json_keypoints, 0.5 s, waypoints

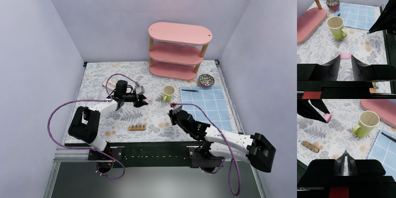R 216 -93 105, 78 45 -43, 50 -86 1, 6. L 309 55 115, 18 -92 -34, -98 -20 1, 36. Camera -177 29 949, 51 1 -86, 0 -100 -1
{"right": {"points": [122.3, -147.5, 156.1, 209.4, -81.9, 104.4, 222.8, -104.7, 104.7]}, "left": {"points": [286.6, 165.6, 155.3, 281.1, 49.2, 115.1, 336.2, 60.3, 114.8]}}

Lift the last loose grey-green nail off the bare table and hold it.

{"right": {"points": [188.4, -150.2, 201.6, 233.0, -50.1, 151.5, 251.9, -61.0, 151.4]}, "left": {"points": [296.1, 163.9, 214.8, 277.1, 49.4, 176.4, 323.1, 51.2, 175.8]}}
